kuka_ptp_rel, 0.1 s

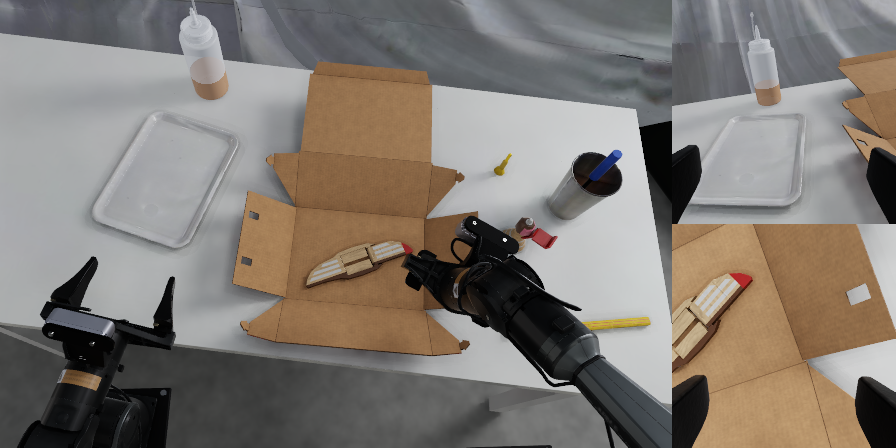R joints 26 82 -48 -9 45 61, 251 -145 131, 31 10 -95, -29 -94 -19, 83. L joints -5 0 -2 4 17 3, 180 289 182, 99 -4 -14, -6 -99 -16, 100. Camera -2 14 851, 42 2 -91, 14 -99 5

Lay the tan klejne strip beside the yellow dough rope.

R: PTP_REL {A1 1.28, A2 4.14, A3 -4.14, A4 -0.15, A5 2.29, A6 4.75}
R: GRIP(76.9)
